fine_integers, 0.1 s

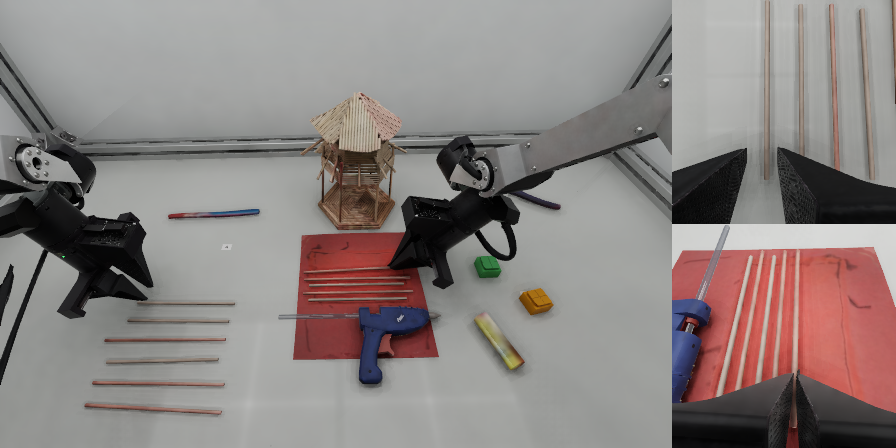R 372 -104 21, 0 59 -81, 100 0 0, 3. L 320 301 39, 1 -27 -96, -100 3 -1, 24. Camera 37 -3 475, 69 0 -72, -1 -100 -1
37201,-10372,2137,-18563,-18630,-6079,347,32006,30083,3856,20501,-21126,2941,2431

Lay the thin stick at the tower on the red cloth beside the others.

37184,-10363,2119,-18575,-18603,-6080,0,31711,30275,3656,20548,-21083,2827,2388
